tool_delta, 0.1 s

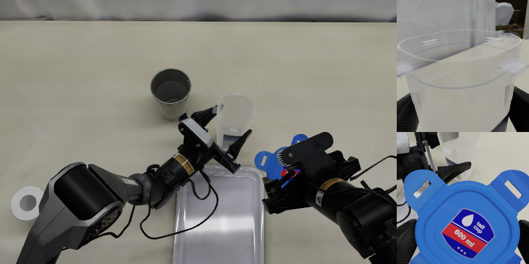R 161 739 222, -25 82 52, 91 0 42, 88. L 71 880 375, 71 7 70, 70 0 -72, 76. Camera 994, 0 93 37, 100 0 0

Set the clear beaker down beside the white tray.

R506496505501499499472 L520507491498500503474
